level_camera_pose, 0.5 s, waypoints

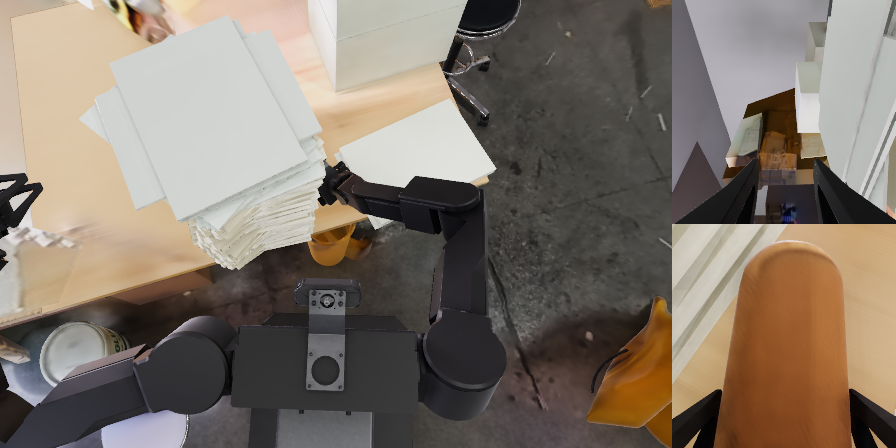R -37 1206 510, -46 75 48, 72 0 69, 75. L -487 658 271, 85 0 53, 0 100 0, 34. Camera 1223, 0 95 30, 100 0 0
R491802377454575548572500569075 L378665318585500553500600500034

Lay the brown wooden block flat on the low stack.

R497787382453573550572499569035 L378665318585500553500600500035
